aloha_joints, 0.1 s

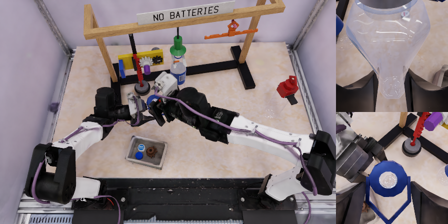R joints 59 84 68 -2 10 0, 262 79 267, 62 72 -32, 77 -64 4, 65. L joints -11 78 36 12 62 41, 292 108 148, 23 -94 -24, -96 -18 -22, 34. Camera -157 16 960, 49 4 -87, 1 -100 -4
[-0.190, 1.357, 0.621, 0.205, 1.081, 0.714, 0.38, 1.037, 1.467, 1.189, -0.040, 0.175, -0.006, 0.74]

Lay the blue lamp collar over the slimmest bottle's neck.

[-0.190, 1.357, 0.621, 0.205, 1.080, 0.714, 0.00, 1.040, 1.478, 1.184, -0.029, 0.184, -0.007, 0.26]
